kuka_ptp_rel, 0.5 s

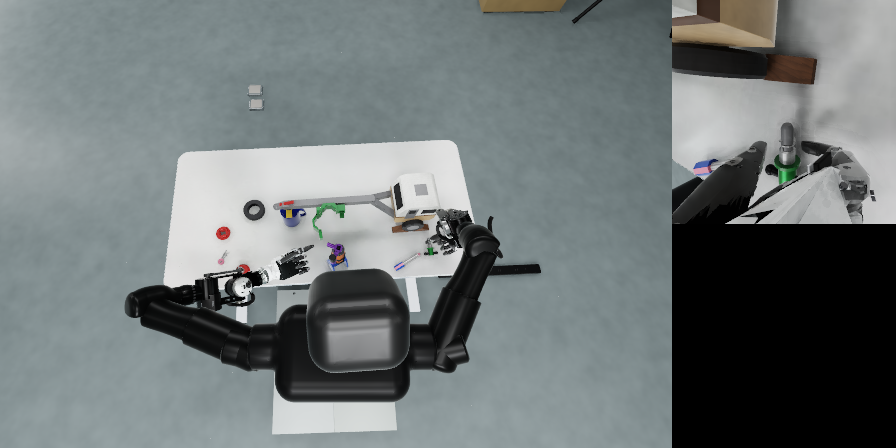R joints 98 -26 -69 72 40 -1 -33, 371 -348 25, 6 51 -86, 16 -85 -50, 31, tips -17 118 199, -17 166 214, -29 117 165, -49 121 160, -70 124 156. L joints -56 65 14 -123 -32 -6 -14, 298 94 194, 50 -80 33, 37 -15 -92, 42, tips 19 98 206, 21 171 209, 30 114 158, 51 119 153, 72 125 149. Camera 2 26 1207, 35 -1 -94, 0 -100 1

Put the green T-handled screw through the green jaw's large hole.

R: PTP_REL {A1 -0.87, A2 2.88, A3 -3.45, A4 -2.06, A5 3.75, A6 2.42, A7 1.31}
R: GRIP(13.8)
R: SET_thumb({thumb_x -0.1, thumb_y 3.7, thumb_z -1.4})
R: SET_index({index_x -0.5, index_y -7.2, index_z -0.3})
L: GRIP(40.1)
